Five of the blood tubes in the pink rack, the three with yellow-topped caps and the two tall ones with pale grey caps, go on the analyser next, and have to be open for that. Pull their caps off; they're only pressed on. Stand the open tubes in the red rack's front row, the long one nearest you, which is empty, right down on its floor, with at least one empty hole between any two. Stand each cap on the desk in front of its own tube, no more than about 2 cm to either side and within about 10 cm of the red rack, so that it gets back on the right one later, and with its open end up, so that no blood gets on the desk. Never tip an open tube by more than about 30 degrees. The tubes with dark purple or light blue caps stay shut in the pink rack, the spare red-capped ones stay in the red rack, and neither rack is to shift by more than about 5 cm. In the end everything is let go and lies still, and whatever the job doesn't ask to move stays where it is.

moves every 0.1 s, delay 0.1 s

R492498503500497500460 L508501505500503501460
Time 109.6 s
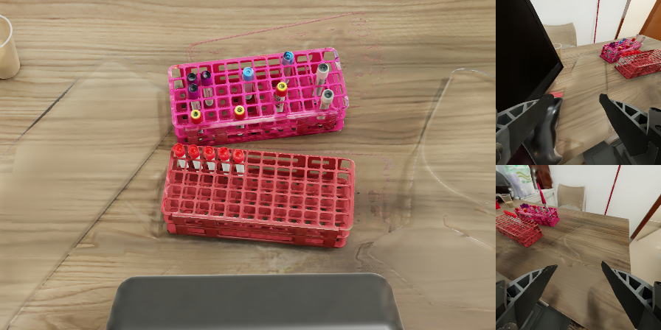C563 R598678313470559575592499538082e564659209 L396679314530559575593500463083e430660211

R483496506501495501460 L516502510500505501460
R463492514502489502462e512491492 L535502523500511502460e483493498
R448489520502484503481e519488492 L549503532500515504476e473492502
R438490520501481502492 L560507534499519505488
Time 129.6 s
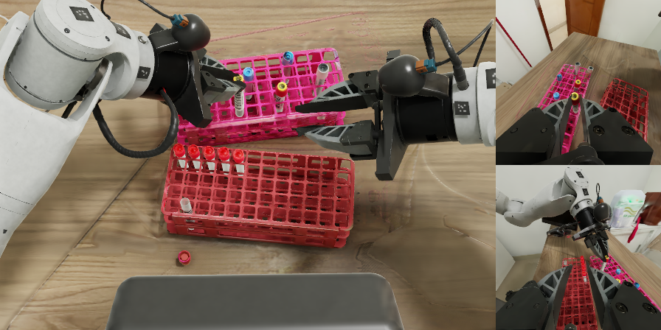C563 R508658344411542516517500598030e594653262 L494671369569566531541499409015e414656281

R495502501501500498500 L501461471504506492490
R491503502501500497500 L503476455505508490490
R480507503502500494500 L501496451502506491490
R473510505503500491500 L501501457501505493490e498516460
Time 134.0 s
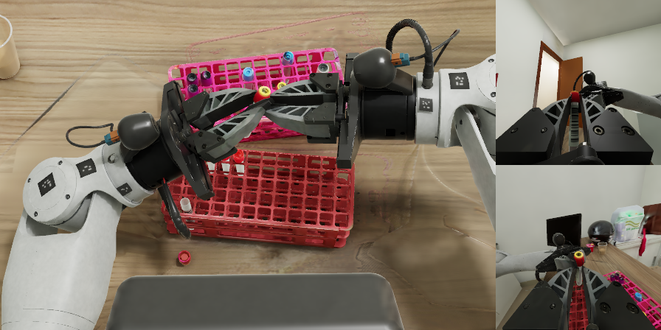C563 R496656347402517512515514598011e582661264 L502650349587459529531499405015e438673251

R496515498 L504489499
R496514498 L504489500
R495511495500502499490 L489495507504496504490
R494509493500504497490 L474502513508492509490
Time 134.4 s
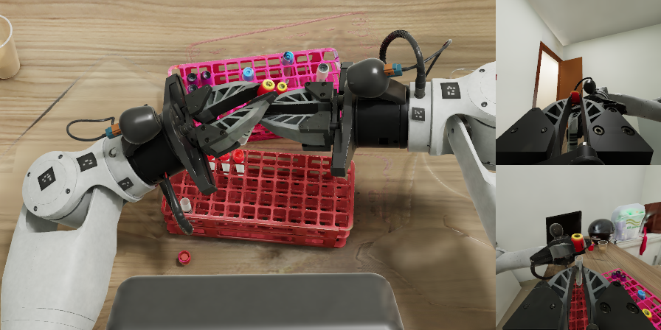C563 R495661347403518514516515598011e582662262 L502647349587460529532502405015e437672250

R492507488500505496490 L470515505519482524490
R492508486501506495490 L477524493528475537490
R491510484501507494490 L485526483530478542490
R490510484501507493490 L490523481529483542490
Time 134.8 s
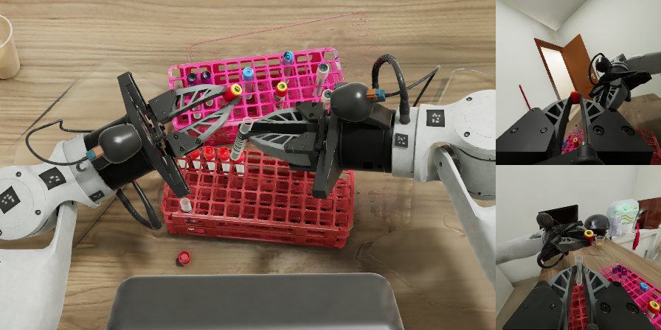C563 R492665342406525523526512596011e582663254 L492655349588490547545552427015e430670241

R490510485501507494490 L493520481528490542490
R489511485501507494490 L494520480526494543490
R488513485500506494490 L494518481527501542490
R488513486500506495490 L496518480526506541490
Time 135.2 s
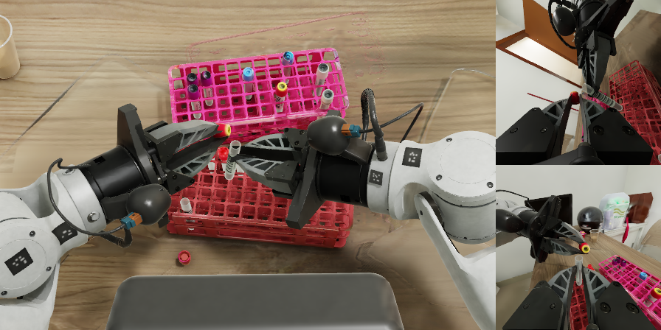C563 R489669338412533533538508592011e581664245 L489663342578523558502592460015e425667230

R490514489500506495490 L495519482525512540490
R490515490500506495490 L497518481524517538490
R491512495501506495490 L498519480525523536490e462483509
R493509498501505496490 L500519478525528534490
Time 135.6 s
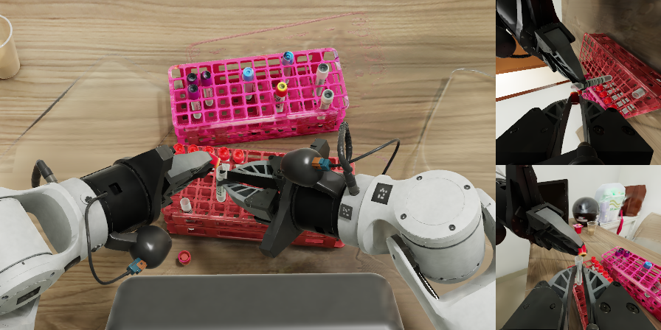C563 R485676333418540540546505589011e579665240 L485671338569546557445583500015e413661230

R496505502502505497490 L501521475526533533490
R497503503502504498490 L503522474525536531490e438454529
R495500499 L501525475526539528490e432439541
R494499497501500500490 L496528477528541528490
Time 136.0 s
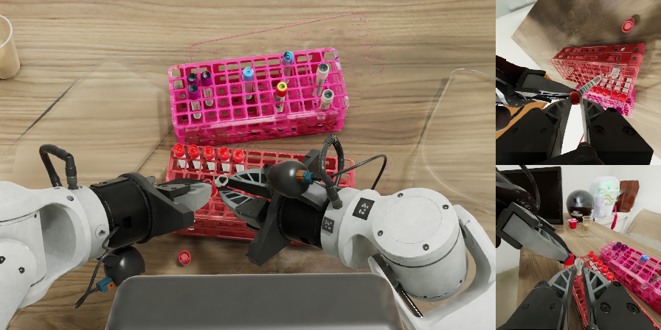C563 R485680334422544545551502586011e577665237 L485677332569556546429540559015e395648238

R495495500 L495545473524539526490
R497489503503500502490 L495559469520536523490
R500500500500500500490 L500500500500500500490
R500500500500500500490 L500500500500500500490
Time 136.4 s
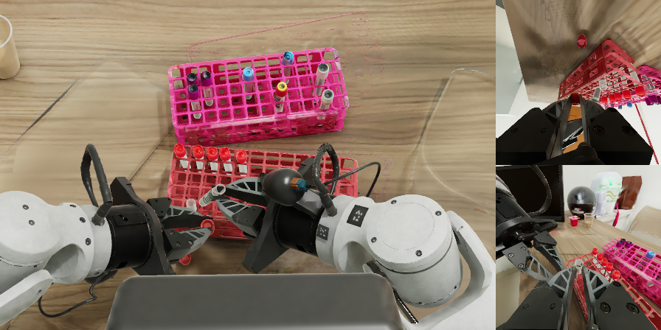C563 R484681333423545545551502586011e577665237 L484688327569563536449507586015e383634248

L500508493504507504490
R498497499 L497516489499504504490
R499499499
hold
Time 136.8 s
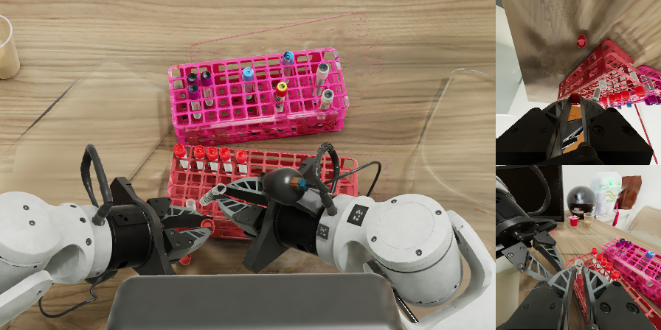C563 R484682333422545545551502586011e577665237 L484690325569564534454502589015e383634248

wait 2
R500497500 L500503499
R500494500 L501506499
R500491500499496497490 L501515497500502501490
R501490501499492494490 L503520495
R502492503499487490490 L503524494499502501490
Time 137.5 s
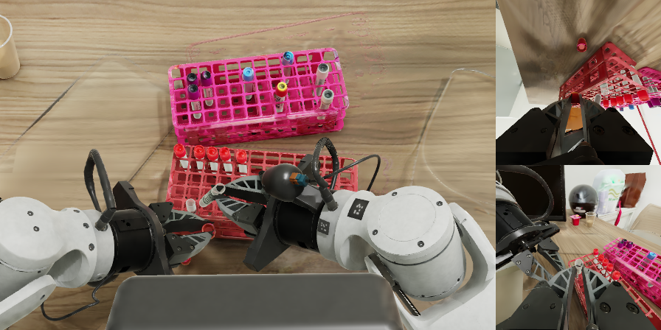C563 R484679333422548540546502589011e579664244 L485695324569565534456500590015e384635248

R502496503497484487490 L504526493499503501490
R503497505497484485490 L504523494
R502497505498483485490 L503519495500501500490
R501498504498483486490 L502513497
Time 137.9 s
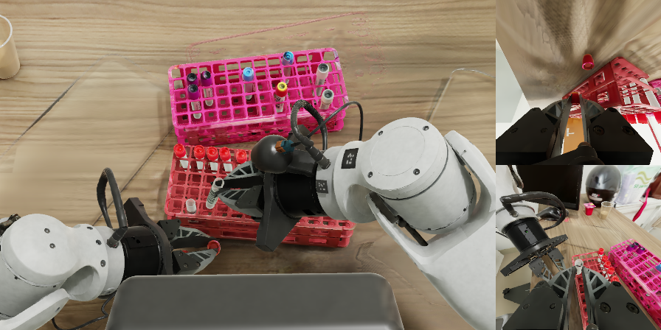C563 R484678332426565518523500597011e584659264 L486703322569565532458500591015e386638248

R502499504498485486490 L501509497499501501490
R502500503498489490490 L501504498
R502500504499493493490
R502501503500497496490
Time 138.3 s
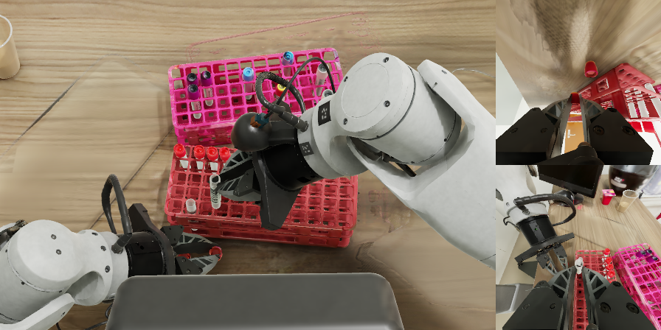C563 R485678333434575504506500600011e586653279 L486705322569566531459500591015e386639249

R501500502
hold
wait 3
R502503500499500502490 L500502500
R502505499498500503490 L500503500
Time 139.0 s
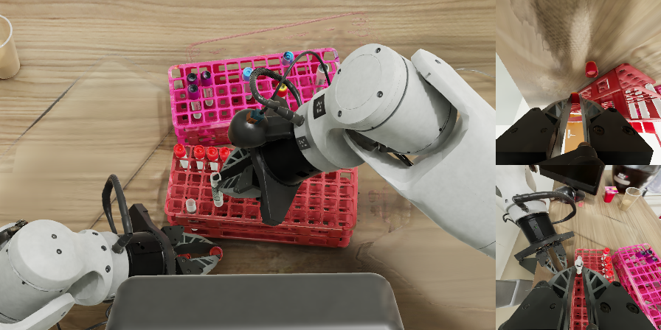C563 R485678333434575503505500600011e586651281 L486706322568566530459500591015e386640249

R503508500 L501505500
R501508501 L501507500
R501513501 L501509500
R500518500 L501510500
